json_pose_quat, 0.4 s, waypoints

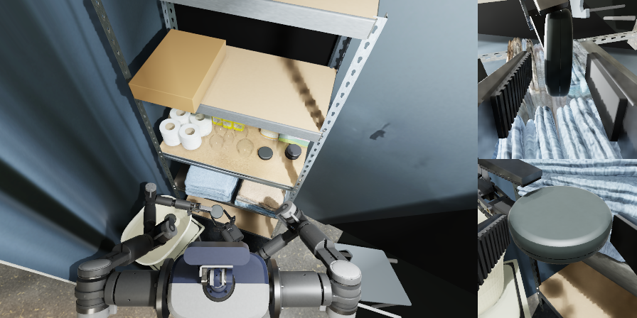R 433 44 -277, 82 54 -18, 54 -84 -4, 71. L 455 92 -271, -12 -98 -17, 16 15 -98, 41. Camera -103 -34 1136, 54 -2 -84, 0 -100 3
{"right": {"position": [0.433, 0.044, -0.277], "rotation": [0.196, -0.741, -0.202, -0.610], "gripper": 0.071}, "left": {"position": [0.455, 0.092, -0.271], "rotation": [0.003, 0.101, 0.759, -0.643], "gripper": 0.041}}

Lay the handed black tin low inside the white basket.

{"right": {"gripper": 0.066}, "left": {"position": [0.447, 0.056, -0.277], "rotation": [-0.002, 0.101, 0.756, -0.646], "gripper": 0.021}}
